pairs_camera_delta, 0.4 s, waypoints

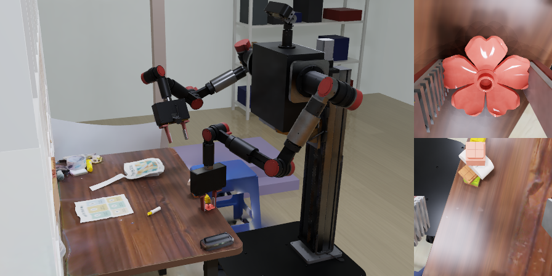R -120 1 1997, 27 96 -8, -82 19 -54, 70. L 6 263 1864, 0 94 34, 80 -20 56, 45. Camera 904, 0 -94 -34

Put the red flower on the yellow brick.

R: position x=+2 y=+2 z=+0 rotation rx=+0.1 ry=-0.3 rz=-0.3 grip=-1 | L: position x=+1 y=-48 z=-12 rotation rx=+0.1 ry=+0.0 rz=+0.2 grip=-8
